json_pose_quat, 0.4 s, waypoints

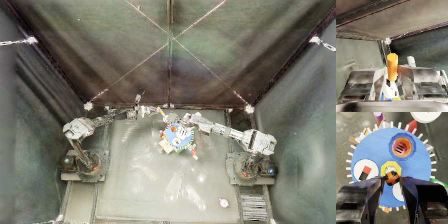R 180 -72 185, 9 23 -97, 93 -38 0, 21. L 311 61 188, 26 -95 -16, -24 -23 94, 14. Camera -223 0 1250, 44 0 -90, 2 -100 1
{"right": {"position": [0.180, -0.072, 0.185], "rotation": [0.071, -0.824, -0.552, -0.105], "gripper": 0.021}, "left": {"position": [0.311, 0.061, 0.188], "rotation": [0.622, 0.761, -0.011, 0.182], "gripper": 0.014}}

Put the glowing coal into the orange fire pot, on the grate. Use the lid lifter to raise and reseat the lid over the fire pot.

{"right": {"position": [0.215, -0.036, 0.154], "rotation": [0.072, -0.825, -0.551, -0.105], "gripper": 0.000}, "left": {"position": [0.310, 0.060, 0.185], "rotation": [0.621, 0.763, -0.009, 0.179], "gripper": 0.000}}
